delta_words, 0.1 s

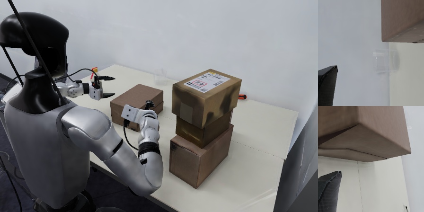R -48 466 747, -15 28 95, 32 -89 31, 65. L -208 456 939, 89 14 44, -9 99 -13, 66. Camera 595, 0 51 86, 100 -1 0

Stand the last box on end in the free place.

R right 2 down 19 away 21 tipaway 1 cw 1 tipright 4 open 1 L left 4 down 18 away 5 ccw 3 tipleft 1 close 1
